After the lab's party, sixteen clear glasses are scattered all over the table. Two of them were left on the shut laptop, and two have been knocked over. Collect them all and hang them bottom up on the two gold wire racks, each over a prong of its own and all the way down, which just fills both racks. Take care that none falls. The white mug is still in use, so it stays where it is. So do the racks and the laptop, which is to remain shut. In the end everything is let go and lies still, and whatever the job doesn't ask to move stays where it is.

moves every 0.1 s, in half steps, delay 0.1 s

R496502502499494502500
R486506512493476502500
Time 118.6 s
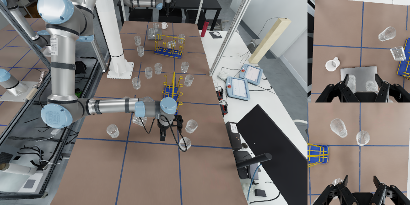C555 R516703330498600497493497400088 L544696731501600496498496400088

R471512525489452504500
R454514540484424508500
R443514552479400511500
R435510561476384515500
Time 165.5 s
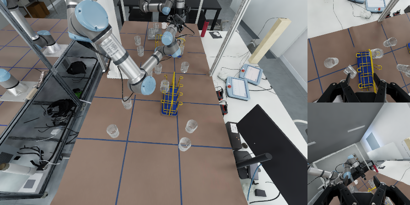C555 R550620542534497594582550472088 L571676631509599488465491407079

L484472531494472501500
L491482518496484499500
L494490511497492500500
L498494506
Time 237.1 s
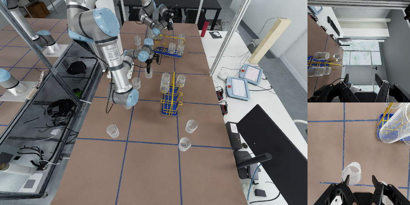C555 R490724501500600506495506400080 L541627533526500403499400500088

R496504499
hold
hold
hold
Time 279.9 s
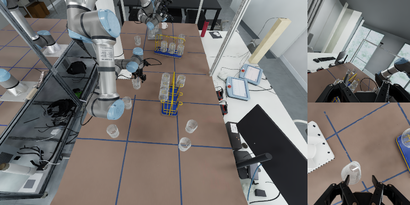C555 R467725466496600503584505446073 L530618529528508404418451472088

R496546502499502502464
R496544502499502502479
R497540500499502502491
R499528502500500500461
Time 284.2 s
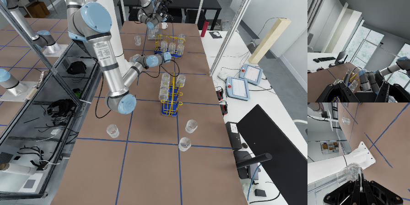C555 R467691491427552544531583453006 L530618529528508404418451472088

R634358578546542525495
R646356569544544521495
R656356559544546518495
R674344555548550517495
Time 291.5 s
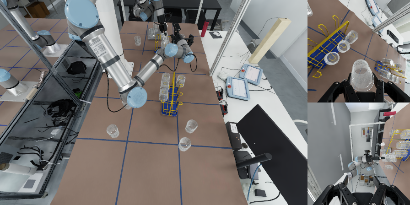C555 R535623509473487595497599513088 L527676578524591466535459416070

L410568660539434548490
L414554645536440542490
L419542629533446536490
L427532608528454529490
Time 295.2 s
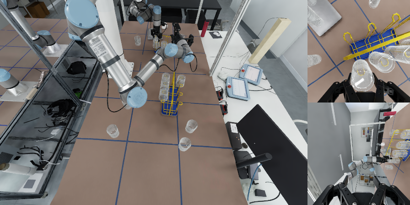C555 R535623509473487595497599513088 L508708610500600500578500438070

L499534504
L499526504
L500516503
L500512503
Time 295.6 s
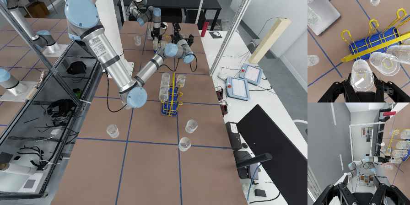C555 R535623509473487595497599513088 L508712610500600500578500438070

L500508503500500500514
L499506502500500500509
L499492502500500500509
L498480503500500500509
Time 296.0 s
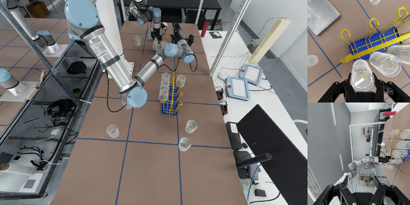C555 R535623509473487595497599513088 L508713610500600500578500438070

L499468504500500500509
L500456503
L500452503
L500448500
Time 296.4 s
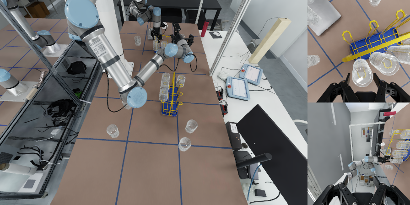C555 R535623509473487595497599513088 L508710610500600500578500438079

L500460500
L500472500
L500482500
L500490500
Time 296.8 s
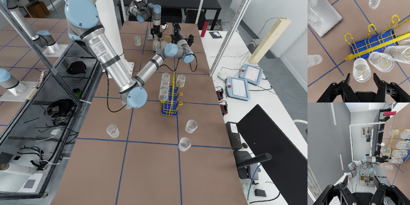C555 R535623509473487595497599513088 L508706610500600500578500438079

L501494498
hold
hold
hold
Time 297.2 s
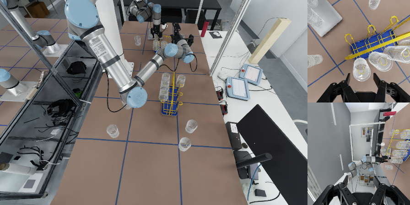C555 R535623509473487595497599513088 L508705610500600500578500438079

hold
L477504523502498501500
L429506569503496502500
L382500611505494504500
L370496620505494504500
L394494595505494504500
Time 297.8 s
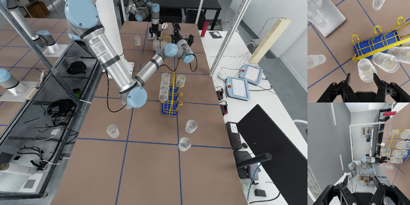C555 R535623509473487595497599513088 L504705615500600501579501438079

L429492564
L460496535
L479498517
L488500509
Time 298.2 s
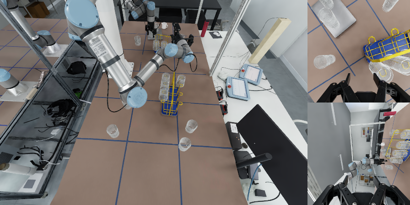C555 R535623509473487595497599513088 L492704626498600502580503440079

L494500505
L498500503
hold
hold
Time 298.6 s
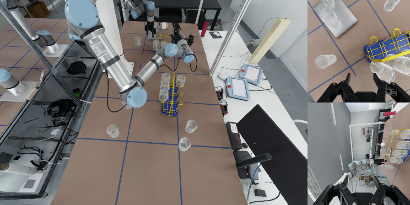C555 R535623509473487595497599513088 L491704627498600503580503441079

L496508502
L480526513
L456550532
L427576555502498501500
L399592579503496502500
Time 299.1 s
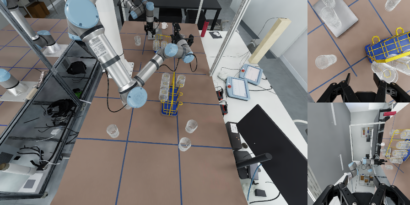C555 R535623509473487595497599513088 L488706628498600502580503440079

L378600600503494502500
L364594618502492504500
L359580629502492504500
L363560632500492503500
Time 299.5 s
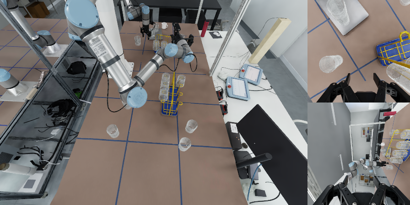C555 R535623509473487595497599513088 L475718639497600503581505442079

L377540627500492503500
L399522612500494503500
L426510587
L453504558
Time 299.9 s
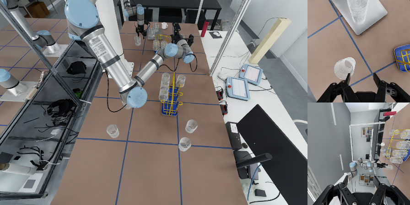C555 R535623509473487595497599513088 L460724653496600503583506445079

L473502535
L488502519
L494502511
L498502506
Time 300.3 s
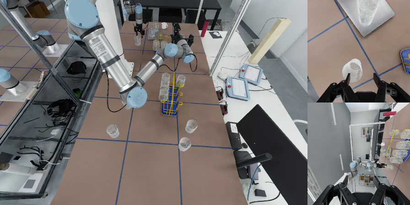C555 R535623509473487595497599513088 L455724659495600503583506445079

L499502504
hold
hold
hold
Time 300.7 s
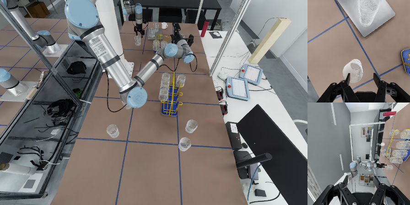C555 R535623509473487595497599513088 L455724659495600504584506445079

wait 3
L501512498498500499460
L501524498498500499460
L501534498498500499460
L501542496
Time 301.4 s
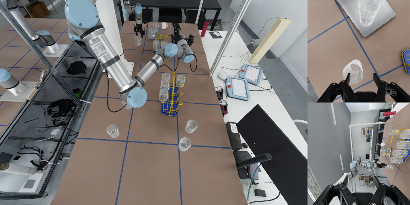C555 R535623509473487595497599513088 L455725660495600504584506445074

L499544494499500502462
L499542494499500502477
L499536494499500502491
L499526494500500500461
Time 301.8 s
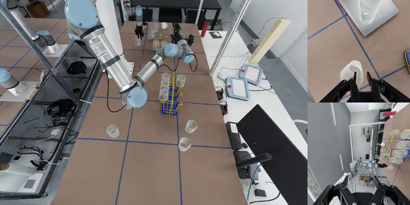C555 R535623509473487595497599513088 L455730660495600503584506445036

L501514496500500500467
L500506497500500500470
L500502497500500500470
L500488497500500500481
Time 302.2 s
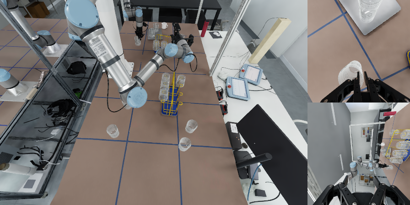C555 R535623509473487595497599513088 L455732659495600503584506445013

L500476497500500500494
L500464497498500499495
L500454497500500500495
L500450500
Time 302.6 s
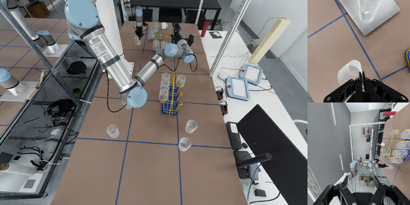C555 R535623509473487595497599513088 L455731659495600503584506445005

L501452498
L500462500
L500474500
L498484499
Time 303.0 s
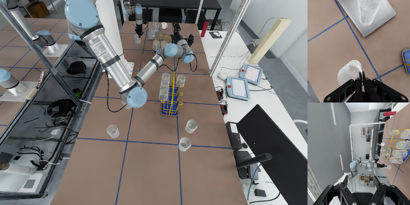C555 R535623509473487595497599513088 L455726659495600504584506446005

L500492497
L500496497
hold
hold
